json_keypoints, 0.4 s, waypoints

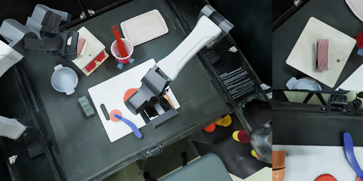R -141 -63 102, -41 5 -91, -1 100 6, 63. L 180 135 191, 28 -29 -91, -69 -72 2, 74. Camera -194 26 852, 18 -10 -98, -47 -88 0
{"right": {"points": [-91.6, -69.1, 211.2, -141.0, -104.2, 99.5, -141.5, -20.9, 104.8]}, "left": {"points": [146.3, 170.1, 300.7, 148.0, 101.0, 191.9, 212.9, 169.1, 190.3]}}

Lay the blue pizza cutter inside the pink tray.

{"right": {"points": [-83.2, 21.4, 178.3, -148.8, -14.9, 75.9, -156.1, 67.0, 85.0]}, "left": {"points": [115.4, 231.3, 311.0, 124.1, 151.1, 210.5, 194.0, 214.0, 210.4]}}
